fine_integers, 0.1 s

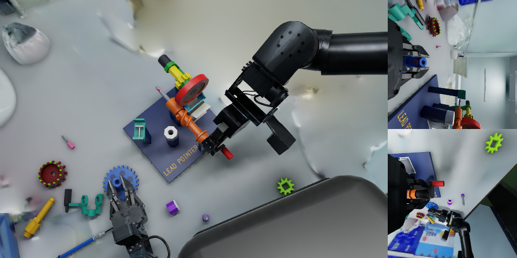R 295 -56 147, -22 60 -77, -27 72 64, 23. L 302 206 49, 99 4 -13, 4 -100 -1, 26. Camera 164 42 907, 23 -9 -97, -36 -93 0
29542,-5633,14688,5065,-28018,-10078,2301,30184,20582,4944,-23378,-426,-20505,2604

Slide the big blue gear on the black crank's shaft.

29934,-5550,14768,5024,-28116,-10108,0,30187,20478,5095,-23408,-466,-20532,57
